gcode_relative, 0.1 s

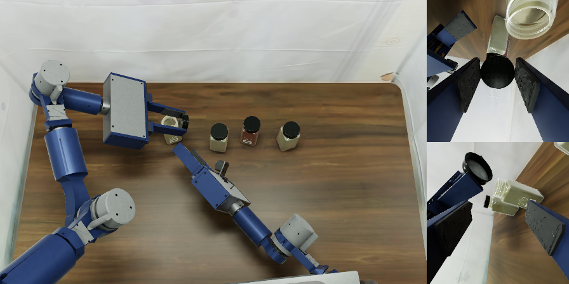R 409 64 105, 82 55 -17, 4 -35 -94, 64. L 473 75 139, -9 -84 -53, 99 0 -17, 40. Camera 64 37 1205, 32 -3 -95, -10 -99 0

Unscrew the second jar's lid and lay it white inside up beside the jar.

T1 G91 G1 X0.2 Y-2.3 Z4.9 A3.3 B0.4 C-0.1 S64.9
T2 G91 G1 X-2.3 Y-1.0 Z-0.2 A-2.8 B0.1 C-0.5 S0.0
